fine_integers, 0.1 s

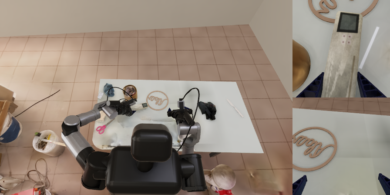R 445 -229 155, 81 10 -58, 13 -99 1, 103. L 489 86 45, 41 -58 -70, -88 -45 -14, 50. Camera -109 4 1286, 49 -1 -87, 1 -100 2
44536,-22887,15531,-27381,-1947,-14202,10340,48917,8592,4489,22321,-14520,10290,5013

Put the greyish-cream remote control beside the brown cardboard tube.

44536,-22887,15531,-27381,-1947,-14202,10340,49093,9608,4277,22209,-14640,10288,967
